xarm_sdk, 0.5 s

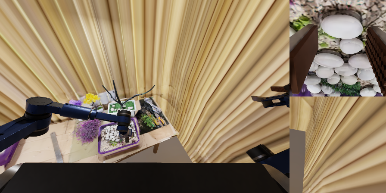R 333 -509 555, 80 0 -60, 28 -88 38, 75. L 359 130 55, 30 6 -95, -17 98 1, 39. Base. Camera 21 -2 844, 71 0 -70, 0 -100 0
right.set_servo_cartesian([332.7, -508.8, 554.9, 147.5, -44.5, 42.0])
right.set_gripper_position(850)
left.set_servo_cartesian([359.2, 129.9, 54.6, 179.6, 17.5, -170.1])
left.set_gripper_position(441)
base.move(0.0, 0.0, 0.0)

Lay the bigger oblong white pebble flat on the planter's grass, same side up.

right.set_servo_cartesian([332.7, -508.9, 555.1, 147.5, -44.5, 42.0])
left.set_servo_cartesian([359.5, 130.1, 50.3, 179.7, 17.5, -169.9])
left.set_gripper_position(453)
